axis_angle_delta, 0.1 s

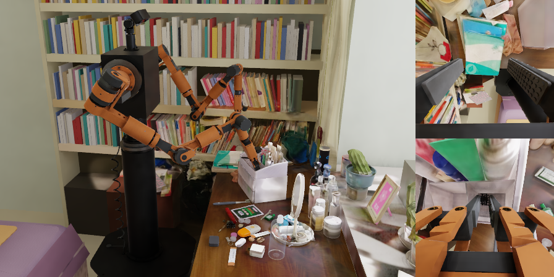R 572 30 153, 33 32 -89, 38 -91 -18, 15. L 461 393 244, 2 0 -100, -1 -100 0, 73. Camera 525 -1773 964, -10 93 -34, 99 11 0

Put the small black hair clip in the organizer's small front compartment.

right position: 0.0 0.1 -0.2; rotation: 0.58 -0.40 -0.71 0.3; gripper: 0.0
left position: 0.0 0.0 0.0
